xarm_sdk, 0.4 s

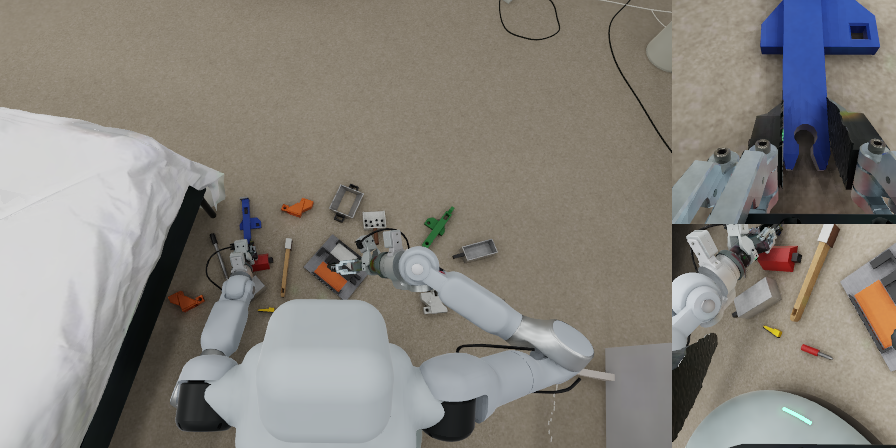R 337 -23 338, 19 64 -74, 30 -76 -58, 101. L 506 331 12, 77 10 -63, 13 -99 0, 26. Camera 43 -14 1495, 34 0 -94, 1 -100 0
right.set_servo_cartesian([337.2, -22.6, 337.7, -141.9, -20.0, 6.9])
right.set_gripper_position(850)
left.set_servo_cartesian([506.1, 330.8, 11.7, -179.6, -51.0, 7.0])
left.set_gripper_position(217)

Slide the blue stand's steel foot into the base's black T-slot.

right.set_servo_cartesian([337.4, -22.7, 337.8, -141.9, -20.0, 7.0])
left.set_servo_cartesian([506.4, 330.7, 29.6, -179.5, -50.8, 6.9])
left.set_gripper_position(108)
